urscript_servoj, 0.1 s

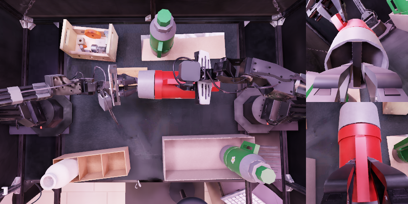R joints -17 -19 22 14 48 -24, 91 -83 269, 2 65 -76, 100 -1 1, 14. L joints 23 -5 55 32 -50 20, 99 43 197, 2 -100 -6, -76 3 -65, 13. Camera -13 -3 857, 7 0 -100, -2 -100 0
servoj([-0.3039, -0.3269, 0.3807, 0.2511, 0.8377, -0.4195]) # right
rq_move(191) # right
servoj([0.4097, -0.0825, 0.9632, 0.5666, -0.8767, 0.3417]) # left
rq_move(199) # left

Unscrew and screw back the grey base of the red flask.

rq_move(255) # right
servoj([0.3756, -0.0965, 0.9735, 0.5116, -0.8734, 0.5570]) # left
rq_move(255) # left
